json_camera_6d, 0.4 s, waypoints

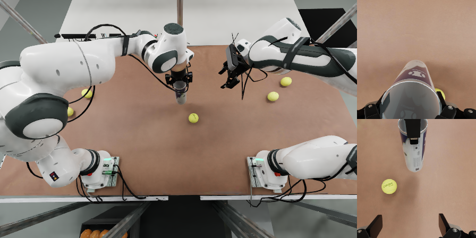R 231 -209 758, -45 31 84, -2 -94 34, 89. L 8 -192 801, 7 34 94, 100 -7 -5, 75. Camera 936, -1 -35 -94
{"right": {"position": [0.231, -0.209, 0.758], "rotation": [-0.893, -0.140, -0.428, -0.017, -0.939, 0.344], "gripper": 0.089}, "left": {"position": [0.008, -0.192, 0.801], "rotation": [-0.054, -0.936, 0.349, 0.996, -0.075, -0.047], "gripper": 0.075}}

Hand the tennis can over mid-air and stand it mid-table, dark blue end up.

{"right": {"position": [0.232, -0.211, 0.760], "rotation": [-0.897, -0.142, -0.419, -0.013, -0.938, 0.347], "gripper": 0.089}, "left": {"position": [0.019, -0.177, 0.836], "rotation": [-0.024, -0.938, 0.347, 0.999, -0.032, -0.018], "gripper": 0.035}}
